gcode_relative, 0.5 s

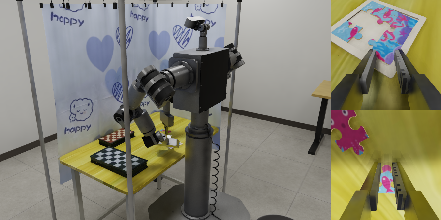R 372 -188 17, 0 0 -100, -87 49 0, 12. L 227 -34 18, 26 -75 -61, -94 -33 0, 20. Camera -761 1381 901, 55 -76 -34, -81 -59 0

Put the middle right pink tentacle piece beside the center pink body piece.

T1 G91 G1 X-23.5 Y32.5 Z4.4 A0.7 B-0.4 C2.5 S14.5
T2 G91 G1 X0.0 Y0.0 Z0.0 A0.0 B0.0 C0.0 S20.0
